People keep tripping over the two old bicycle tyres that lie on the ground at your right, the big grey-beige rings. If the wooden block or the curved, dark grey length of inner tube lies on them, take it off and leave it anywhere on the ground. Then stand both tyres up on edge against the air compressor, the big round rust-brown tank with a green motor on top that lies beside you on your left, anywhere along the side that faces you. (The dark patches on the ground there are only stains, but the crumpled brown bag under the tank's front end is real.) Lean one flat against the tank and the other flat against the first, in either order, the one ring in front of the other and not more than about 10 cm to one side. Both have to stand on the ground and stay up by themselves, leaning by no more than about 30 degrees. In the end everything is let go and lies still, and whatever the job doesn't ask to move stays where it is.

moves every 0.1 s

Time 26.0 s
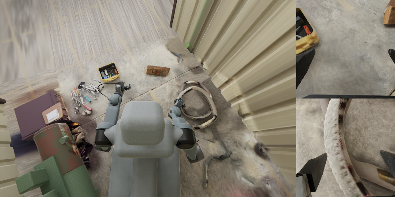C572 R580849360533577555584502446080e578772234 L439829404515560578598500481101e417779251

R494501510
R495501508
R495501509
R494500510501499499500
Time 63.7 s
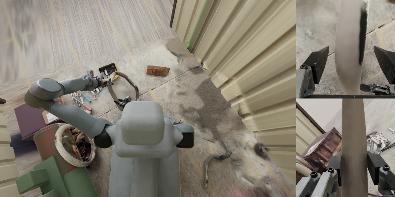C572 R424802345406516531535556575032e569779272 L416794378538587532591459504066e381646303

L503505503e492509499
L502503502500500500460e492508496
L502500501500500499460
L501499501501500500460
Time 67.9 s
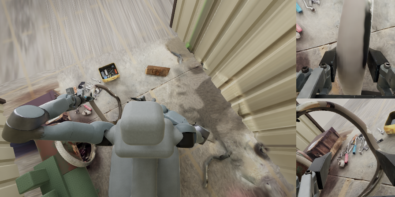C572 R455800345406516531534556576067e593769266 L383783340518592535593473524037e384630267

R500498501 L487498474499497502490
L488498473499497501490
L488499472499496502490
L489499472500496502490
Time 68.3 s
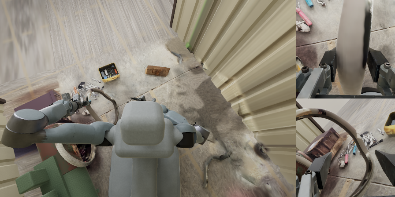C572 R455800345406516531534556576067e593769266 L376781329513593536593476529037e388626262

L490499471499497501490
L491499471499497501490
L490499472499497502490
L492499471499496502490
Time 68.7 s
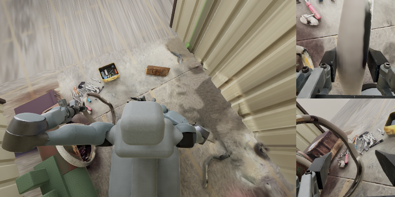C572 R455799345406516531534556576067e593769266 L372781320510593535592478532037e392624259

L493500470499496502490e509496487
L494500470499497501490e508496486
L494500470499497501490
L493500470500497502490
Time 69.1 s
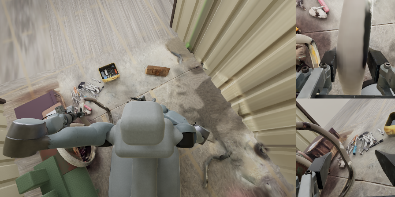C572 R455799345406516531534556576067e593769266 L367780307505593535591481536037e395622255

L494500469500497502490
L496500469499496501490
L496500469499496501490
L495500470499497501490
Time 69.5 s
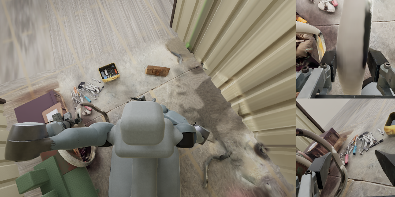C572 R455799345406516531534556576067e593769266 L364780295502594535590484540037e399620252

L494500469499497501490
L494500470499497502490
L492499469499496502490
L492500469499497501490
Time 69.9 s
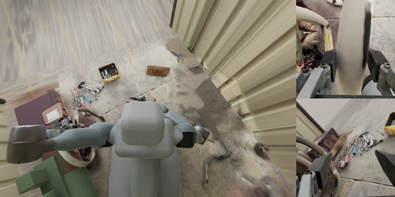C572 R455799345406516531534556576067e593769266 L361780284499594534589486543037e400619250

L492501470500497501490
L489501473500497502490e500502489
L491502477
L492502481
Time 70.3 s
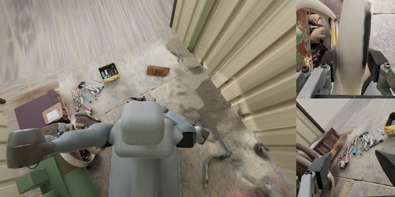C572 R455799345406516531534556576067e593769266 L357780274497594534588487545037e400620247

L495502489
L496502490
L496502491
L496502489
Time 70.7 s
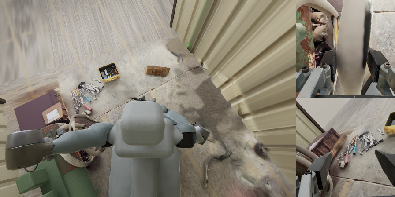C572 R455799345406516531534556576067e593769266 L356781271497594534588487545037e399621246

L496501491
L496501492
L496501492
L496501491
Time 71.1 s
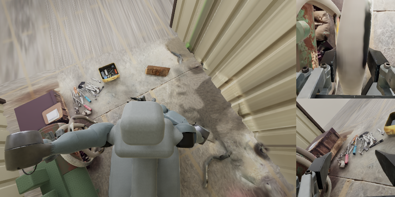C572 R455799345406516531534556576067e593769266 L354781268496594534588487545037e398622246

L498501493
L499501497
hold
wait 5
L495503494
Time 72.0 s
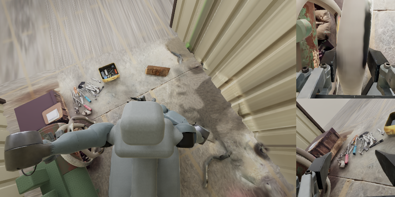C572 R455799345406516531534556576067e593769266 L354782267496594534588487545037e398622245

L490506489500499500490
L487506487
L488505489500498500490
L491504491
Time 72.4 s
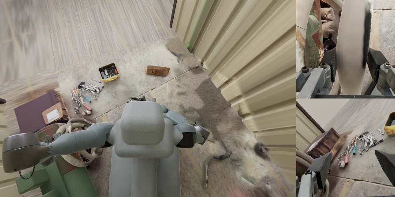C572 R455799345406516531534556576067e593769266 L349784263496594534587487547037e394625244

L493503493
L494503494
L495503495
L495503495
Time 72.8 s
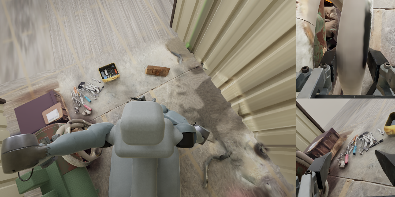C572 R455799345406516531534556576067e593769266 L347786261496594534587487547037e392626243

L496504496
L496504497
L498503498
hold
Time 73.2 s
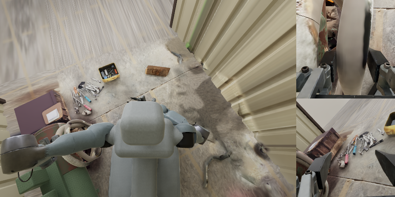C572 R455799345406516531534556576067e593769266 L346787260496594534587487547037e390628243

hold
hold
L500500500500499500514
L500500500500499500514
L500500500500500500512
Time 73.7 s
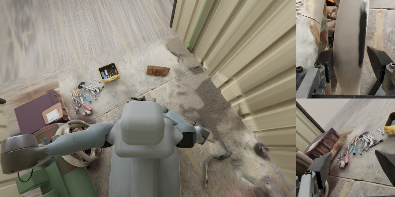C572 R455799345406516531534556576067e593769266 L346787260495594534587487548047e390627243

hold
hold
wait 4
L502488496
L503477493
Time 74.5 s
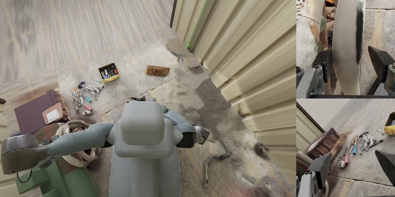C572 R455799345406516531534556576067e593769266 L346784260496594535587486547050e393626243

L502473490
L504474491
L506478496
L507481501
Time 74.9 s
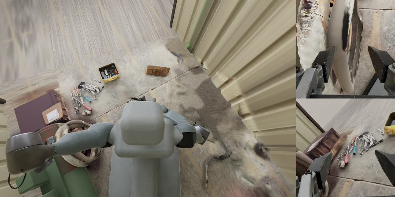C572 R455799345406516531534556576067e593769266 L347774257495594534587487548050e401620244

L510487510499500500510
L510491513499500500510
L510495513500500499507
L506497507
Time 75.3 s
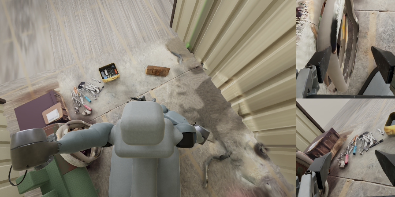C572 R455799345406516531534556576067e593769266 L351770261495594534587487548059e406617247

L505498506500500500507
L505497506500500500507
L505497506500500500505
L505497506
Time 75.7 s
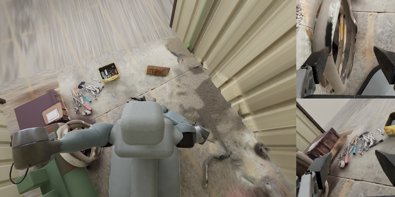C572 R455799345406516531534556576067e593769266 L352769263495594534587487548065e408616247

L505498506
L505498506
L503498504
L502499502
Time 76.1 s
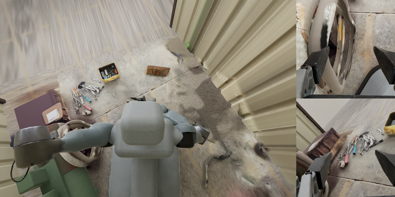C572 R455799345406516531534556576067e593769266 L353768265495594534587487548065e410615248

hold
hold
hold
hold
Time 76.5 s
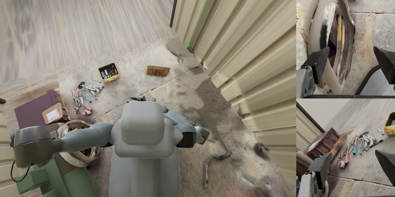C572 R455799345406516531534556576067e593769266 L354768265495594534587487548065e410615249

hold
hold
hold
hold
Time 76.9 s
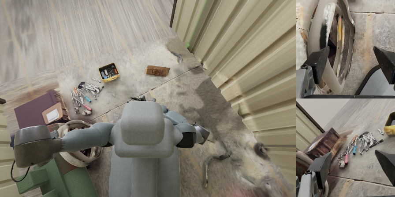C572 R455799345406516531534556576067e593769266 L354768265495594534587487548065e410615249

hold
hold
hold
hold
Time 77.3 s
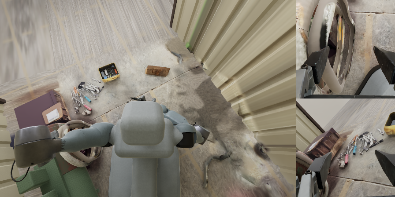C572 R455799345406516531534556576067e593769266 L354768265495594534587487548065e410615249

done
